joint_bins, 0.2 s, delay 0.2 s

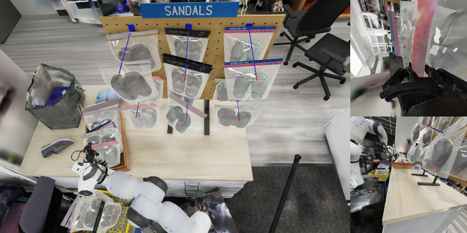R joints 29 30 12 -97 -105 134 31, 699 417 204, 94 -9 -33, -33 4 -94, 44. Camera 10 -1 1447, 48 -12 -87, -35 -94 -6

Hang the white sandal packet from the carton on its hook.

131 128 125 128 127 128 129 13
